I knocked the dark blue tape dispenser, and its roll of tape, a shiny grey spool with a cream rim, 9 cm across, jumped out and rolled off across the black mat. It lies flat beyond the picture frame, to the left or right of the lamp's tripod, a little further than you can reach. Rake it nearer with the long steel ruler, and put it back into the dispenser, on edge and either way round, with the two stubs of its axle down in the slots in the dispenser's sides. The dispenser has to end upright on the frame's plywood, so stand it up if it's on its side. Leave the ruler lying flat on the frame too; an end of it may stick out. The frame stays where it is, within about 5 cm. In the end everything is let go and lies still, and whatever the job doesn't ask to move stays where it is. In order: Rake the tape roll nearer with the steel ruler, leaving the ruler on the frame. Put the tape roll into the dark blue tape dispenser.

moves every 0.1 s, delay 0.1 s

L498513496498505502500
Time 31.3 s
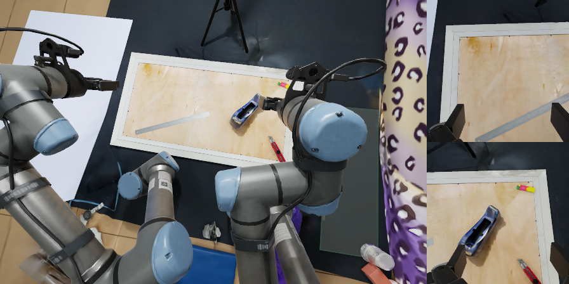C581 R539630302507587548599501483087 L395631325509589545598500481088

L497526493496511503500
L494549486493520506489
L492561482492526508489
L490572479491529509482
L490571480490530509492
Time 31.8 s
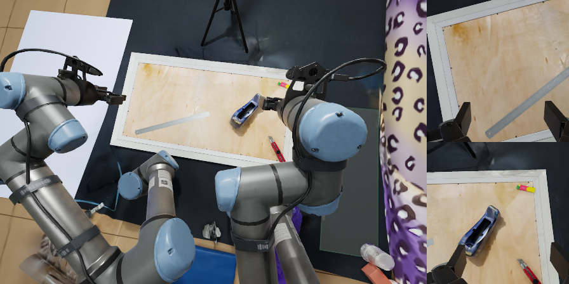C581 R539630302507587548599501483087 L392650320512593535589505456076

L490572480490530509485
L490572479490531510492
L490573479490530510485
L490573479490530509492
L490571480490529509486
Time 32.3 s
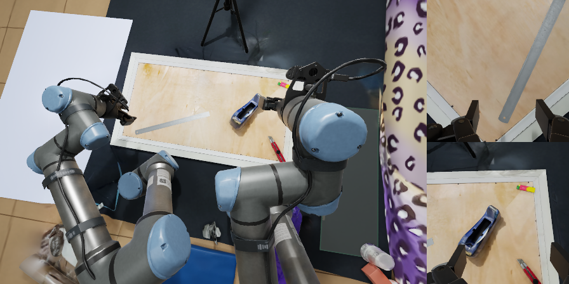C581 R539630302507587548599501483087 L388683311509599514557507418057

L490568480491529508493
L493553485492522507491
L495539489494516505500
L498519495497508503500
L499508497499504501500
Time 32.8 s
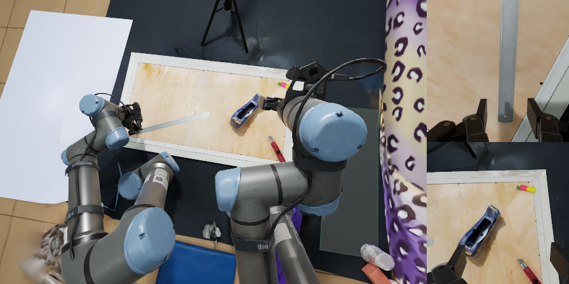C581 R539630302507587548599501483087 L384708304500600500525500403044

hold
hold
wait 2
L501513499
L501525499501500500500
L501534498501500500493
